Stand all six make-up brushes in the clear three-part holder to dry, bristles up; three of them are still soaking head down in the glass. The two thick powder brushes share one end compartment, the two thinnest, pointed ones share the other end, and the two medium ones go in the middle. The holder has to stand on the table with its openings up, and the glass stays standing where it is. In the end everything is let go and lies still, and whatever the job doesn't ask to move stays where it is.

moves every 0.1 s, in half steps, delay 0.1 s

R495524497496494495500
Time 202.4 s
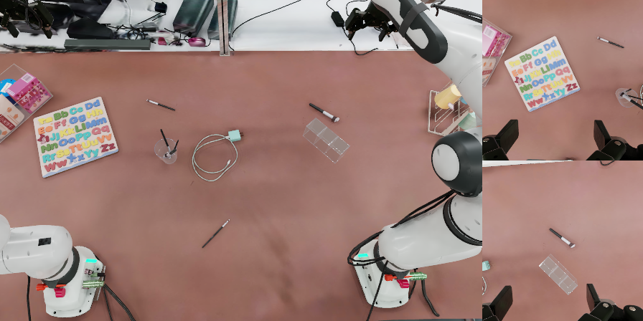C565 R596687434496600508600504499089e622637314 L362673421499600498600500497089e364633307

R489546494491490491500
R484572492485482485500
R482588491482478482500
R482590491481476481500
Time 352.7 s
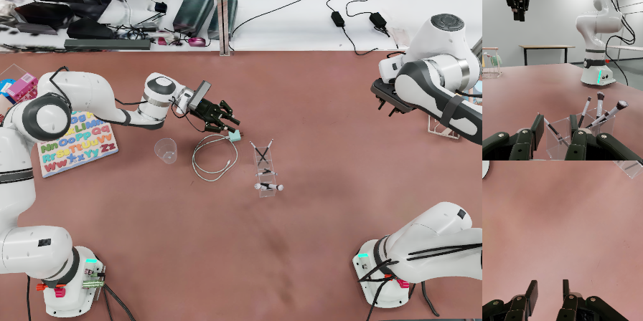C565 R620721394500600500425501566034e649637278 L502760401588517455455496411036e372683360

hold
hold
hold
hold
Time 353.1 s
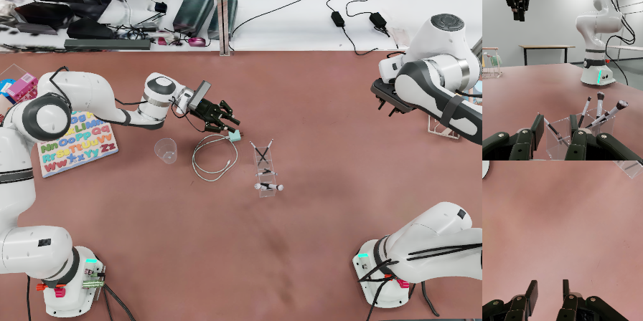C565 R620721394500600500425501566034e649637278 L502760401588517455455496411036e372683360

hold
hold
hold
hold
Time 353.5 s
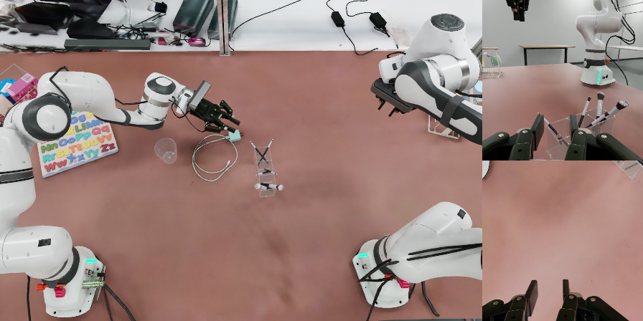C565 R620721394500600500425501566034e649637278 L502760401588517455455496411036e372683360

done
